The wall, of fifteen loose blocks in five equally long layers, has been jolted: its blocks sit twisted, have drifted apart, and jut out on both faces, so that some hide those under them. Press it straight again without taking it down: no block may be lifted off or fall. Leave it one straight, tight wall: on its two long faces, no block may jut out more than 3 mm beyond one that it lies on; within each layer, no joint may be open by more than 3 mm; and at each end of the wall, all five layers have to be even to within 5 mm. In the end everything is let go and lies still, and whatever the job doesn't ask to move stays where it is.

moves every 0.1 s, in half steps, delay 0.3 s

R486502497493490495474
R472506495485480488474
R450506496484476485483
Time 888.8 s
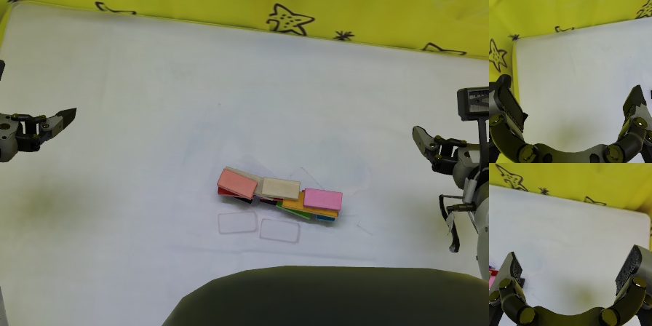C575 R575702320494558581600500508121e579698197 L428697328526557578595498470121e436694211

R436508494486476486500
R428510491484474485500
R430512492484474485500
R432510493486474486500e520492548
R430512492484476485500e521490551
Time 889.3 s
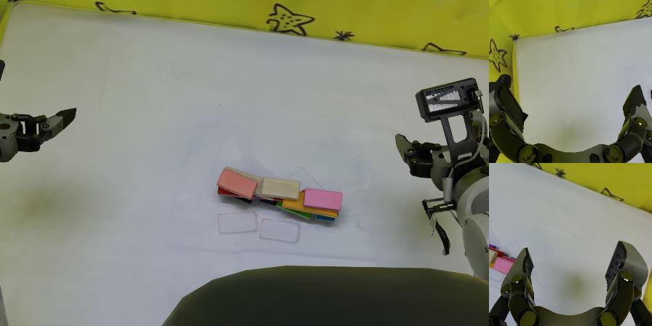C575 R564705318486569571596493525095e582697203 L428697328526557578595498470121e436694211

R433514491484476485500
R430512492484474485500
R430512492484474485500
R432512493484474485500
R446516494486474480500
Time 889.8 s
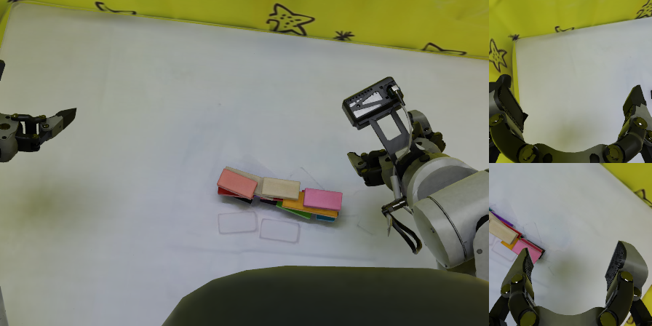C575 R546709315482580556587487547095e585695216 L428697328526557578595498470121e436694211

R449516498486476480500
R443516497486476482500e518424602
R442514499488476482500
R442514499488476482500
R434516494485474483500e461442579
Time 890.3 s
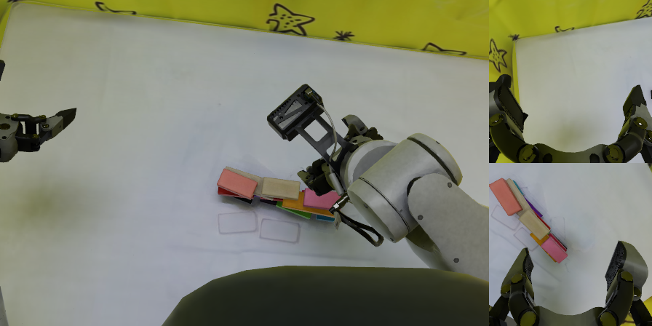C575 R528714311480590538573487568095e597681238 L428697328526557578595498470121e436694211

R433516495487474484500
R434518498487476484500
R433522491484476485500e431458555
R440518494488478487500
R460510499493484491500
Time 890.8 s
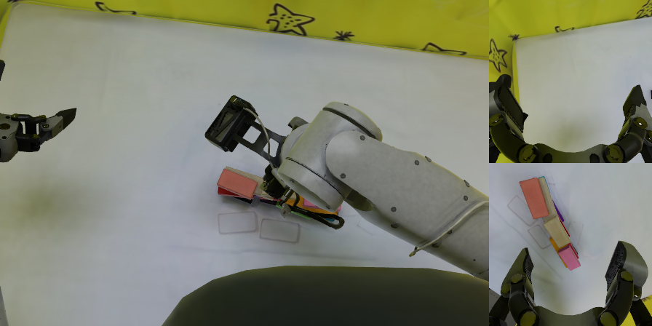C575 R513719309487597522554489583095e590668257 L428697328526557578595498470121e436694211

R465512495492488493500
R469514497492490493500e464464527
R472512495494490493500e466460526
R481506504498492493500
R484506502498492495500
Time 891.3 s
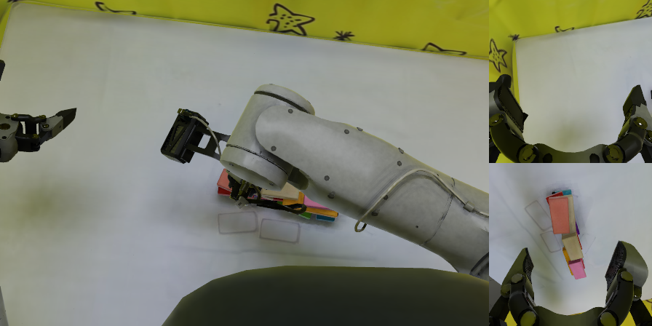C575 R501723307492599510540494591095e576662265 L428697328526557578595498470121e436694211

R484506498497494497500
R486506497493492495500e476464517
R486506497490486492500e469454520
R493504508495486490500
R492504505497490492500
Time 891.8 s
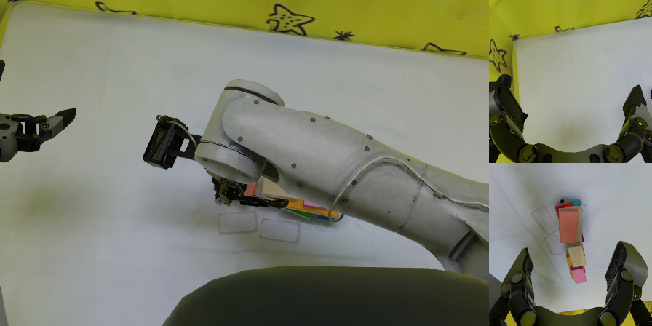C575 R496726306496600505534497594095e570657268 L428697328526557578595498470121e436694211

R496502500497494497500e483480506
Re493482506
R502498505
hold
hold
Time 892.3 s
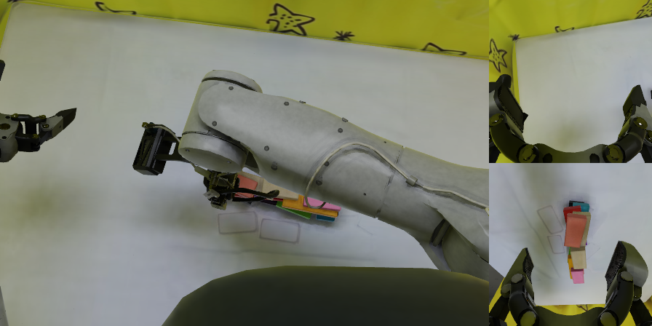C575 R494727306500600499525501597095e563651271 L428697328526557578595498470121e436694211

hold
hold
R510522502500500500510
R522544504500498500510
R525566501499496497507
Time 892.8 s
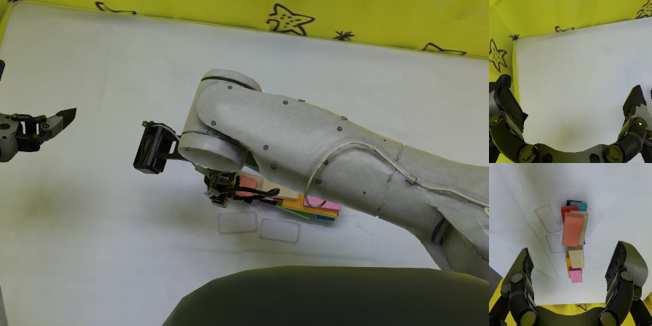C575 R494727306500600500525500597095e563650271 L428697328526557578595498470121e436694211

R519574501e493510495
R510558497e490502498 Le485498494
R508554501 Le481498493
R503562503
R503558497
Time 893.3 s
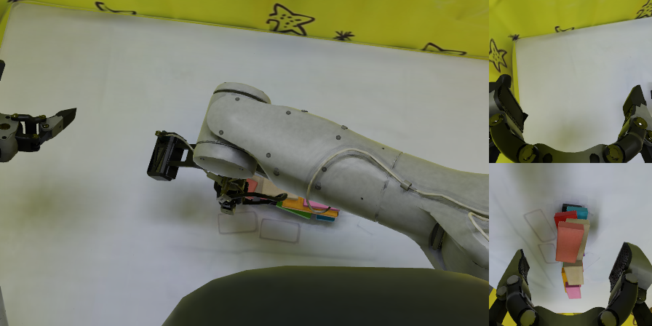C575 R497739307500600500524500597105e563653270 L428697328526557578595498470121e436694211

R502542494
R499532497
R501520496500498500460
R500508496500498500460
R498500499500498500460
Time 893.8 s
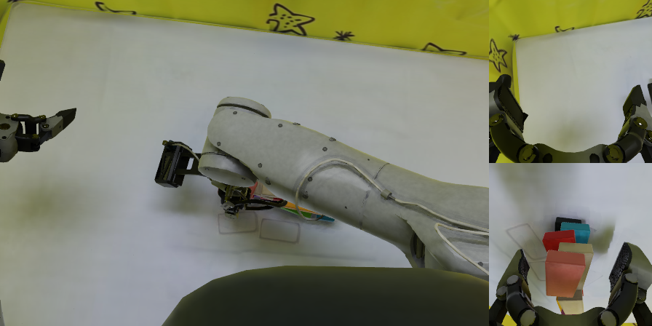C575 R498751307501600500524500597105e559657268 L428697328526557578595498470121e434693211

R500500500500500500460
R500500500500500500460
R500500500500500500468
R500500500500500500483
R500500500500500500485
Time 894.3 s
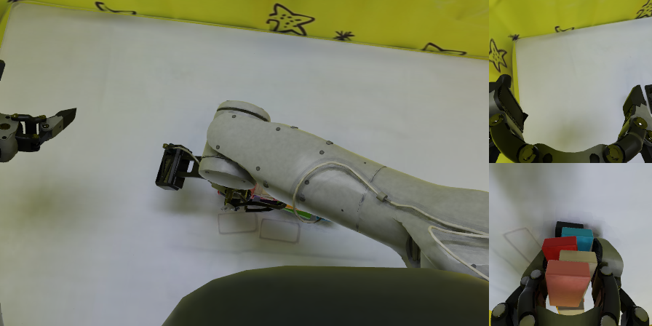C575 R498752307501600500523500597040e559658267 L428697328526557578595498470121e433693210

R500500500500500500485
R500500500500500500485
R501500498500500500540
R503500499500500500540
R504500500500500500540 Le485498494
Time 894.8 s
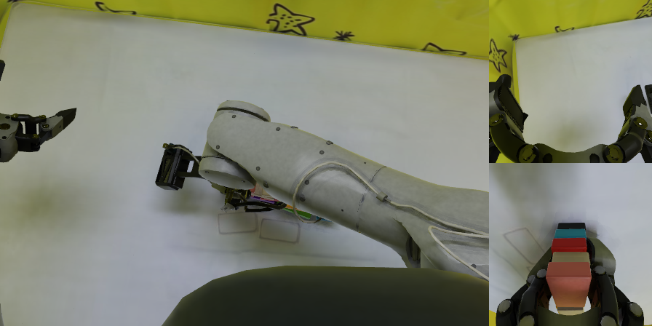C575 R498752307501600500523500597031e559658267 L428697328526557578595498470121e433693210

R509500499500500500526 Le483496493
R535500492500500500513
R563500488500500500505
R577500489
R561498492500500500488
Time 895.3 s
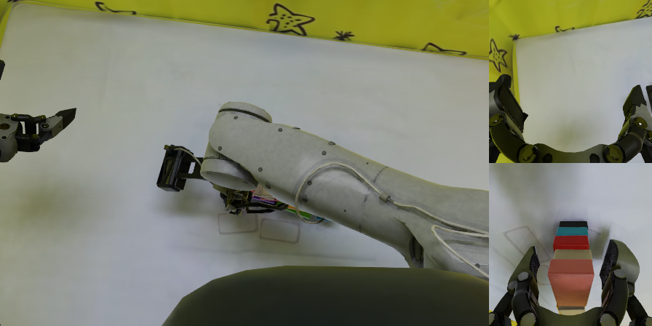C575 R499753306501600500523500597082e561658268 L428697328526557578595498470121e432693210

R543498493500500500487
R523498496500502500460
R509498499500502500460
R500498500500500500460
R500498500500500500472
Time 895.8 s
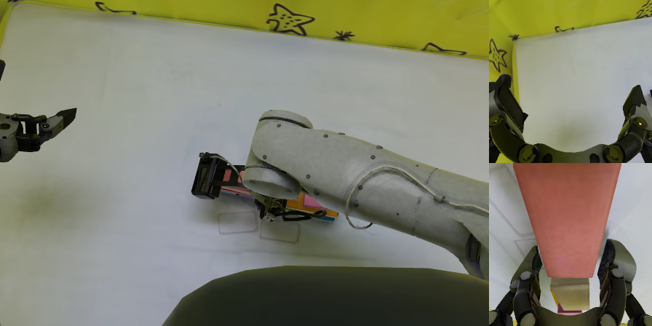C575 R512753303501600500523500597068e574657268 L428697328526557578595498470121e432693210

R500498500500500500484
R500498500500500500484
R499500502500500500484
R500500500500500500540
R502500501500500500540
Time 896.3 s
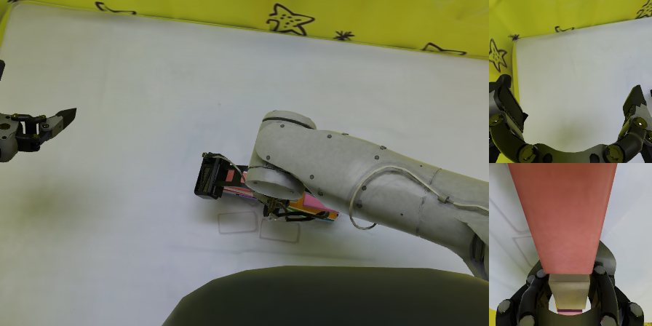C575 R513752303501600500523500597032e575657268 L428697328526557578595498470121e431693210

R504500500500500500540
R507500498500500500525 Le487498495
R535500492500500500513 Le487498495
R562500485500500500505
R550502492
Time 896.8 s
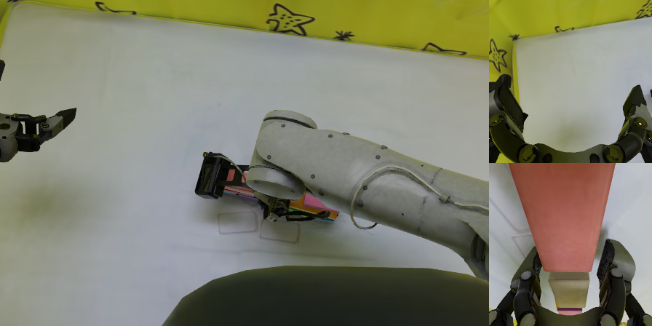C575 R513752303501600500523500597076e576657268 L428697328526557578595498470121e431693209

R530502495500500500487
R519500495502500501487
R516502498500500500460
R506502500500500500460
R500500500500500500460
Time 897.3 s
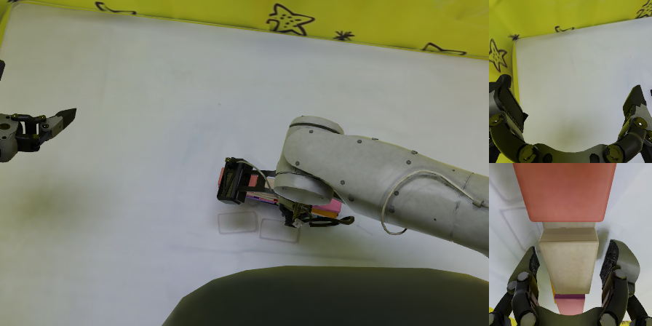C575 R522752301501600500523500597077e584656267 L428697328526557578595498470121e430693209

R502500501500500500472
R502500501500500500484
R500500500500500500484
R500500500500500500484
R500500500500500500540
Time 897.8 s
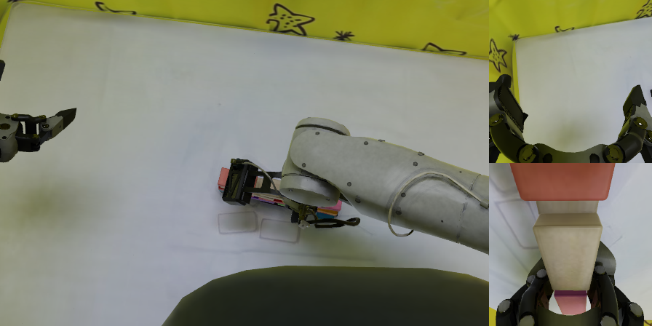C575 R523752301501600500523500597031e586655266 L428697328526557578595498470121e430693209

R500500500500500500540
R504500500500500500540
R507502498500500500526
R531502493500500500513
R552500488500500500505
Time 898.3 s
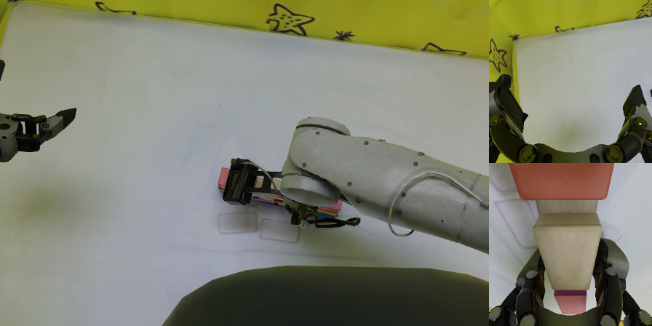C575 R523752301501600500523500597066e587655266 L428697328526557578595498470121e430693209

R549500489501500498488
R533500493500500500487
R512500496500500500460 Le491498496
R506502500500500500460 Le491498496
R500500500500500500460
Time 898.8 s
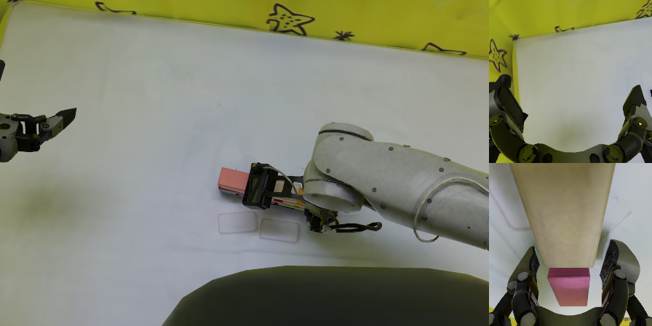C575 R531752299501600500523500597077e593654264 L428697328526557578595498470121e430693209

R500500500500500500472
R501500498500500500484
R501500498500500500485
R500500500500500500485
hold
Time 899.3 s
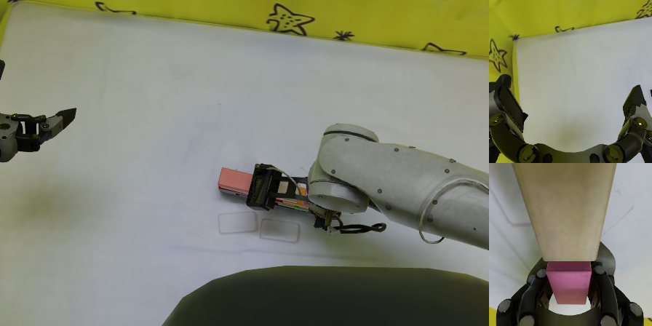C575 R532752299501600500523500597031e594654264 L428697328526557578595498470121e428692209

R500500500500500500540 L508506497484502496460
R502500501500500500540 L517512494470506495460
R521498495500500500531 L533516493468508494460
R540496492500500500511 L547524490468506494460e453482533
R559492486499508502500 L547528488470506495460e446478524
R569486484498514506500 L537526488473508498460
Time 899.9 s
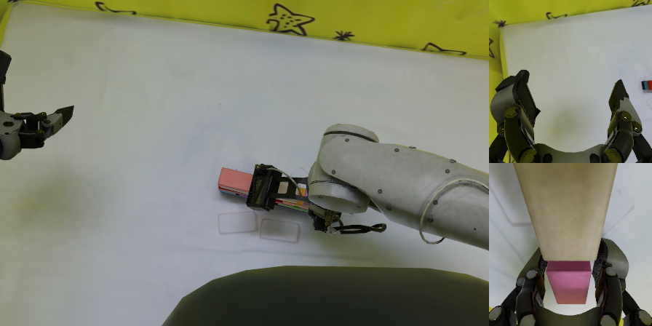C575 R533752299500600500523500597064e595654263 L431700326529567569594491469084e426692213

R570484484496518505500 L532522489475506497460
R549484491495526509460 L540526490474506496465e464478531
R525486497494534510460 L547532488468506494481e435462535
R513488499493536512460 L545538483465508495500
R510492497493536512462 L544538485465508495500
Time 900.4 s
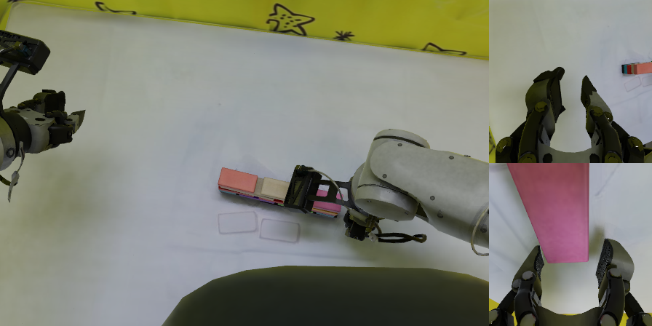C575 R547750295498600497533503594064e607651258 L442706323536580548592477468011e418688222

R509496499493536512474 L546538486464508494500e457452556
R507500498493536512491e522516470 L542538486463508496500e465450562
R500504500493538512500e517522472 L539540487465508497500
R494508500492538514500 L544540487465508495500
R490508503493536512500 L544542487465506495500
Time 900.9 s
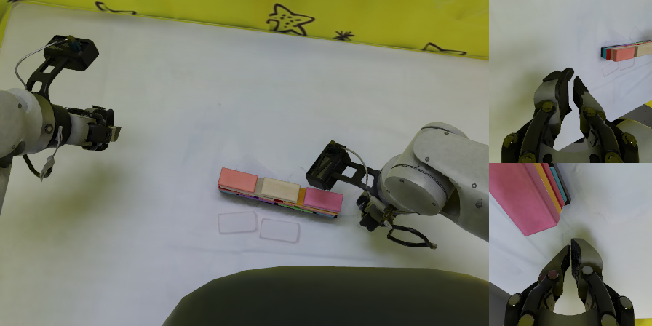C575 R550748295486599494559513579000e613651252 L455715319544588518588461473000e407678233

R492508503493536512500 L541542488465506495500
R490506503493536512500 L543542489480504496500e511478543
R492508503493538512500 L542544491494502500500e510492519
R490506505493536512500 L539548487
R492508503491536512500 L541548488
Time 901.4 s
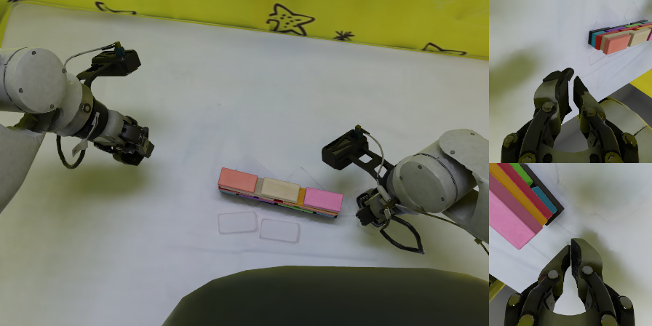C575 R548749295473596494580526555000e616655247 L466726315549586489584450481000e408671246

R490506503491536512500 L544548487
R492506503493536512500 L542550486e512502509
R490506503494536510500 L539550487e511498511
R491506501494532510500e504524474 L528546489
R490502498496520509500e502520477 L522530493
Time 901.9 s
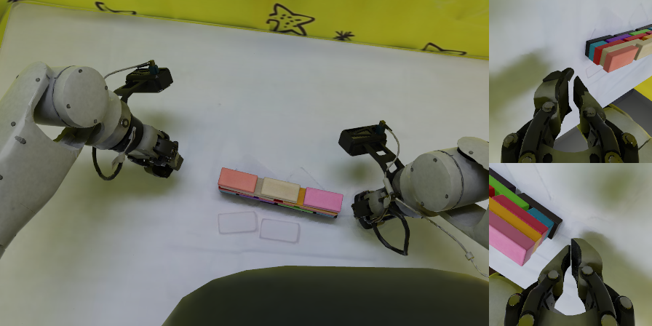C575 R545751296462592499589537525000e617659243 L476738312549586488584449482000e412672249

R494502500495518507500 L522524493
R494502500496518505500 L519524496
R495500502498514506500 L519522495
R496500500498510506500 L515516495e505496508
R497500503499510504500 L512514496e502494507
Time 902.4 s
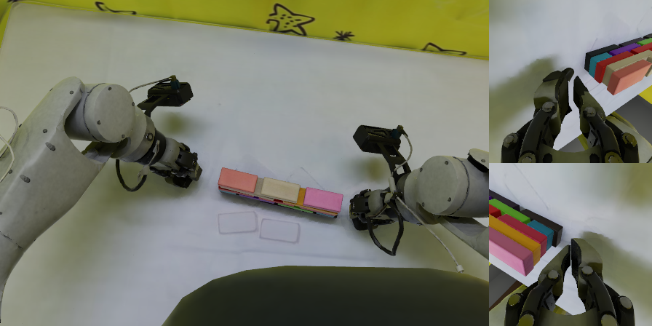C575 R544752296456590504590544502000e618663238 L482747310549586488584450482000e415673250

R497500501499510502500 L505512498
R498500499499506502500 L504506501
R496500500498512506500 L511504500
R495500502497522507500 L511506498
R496502500495524509500 L513508499
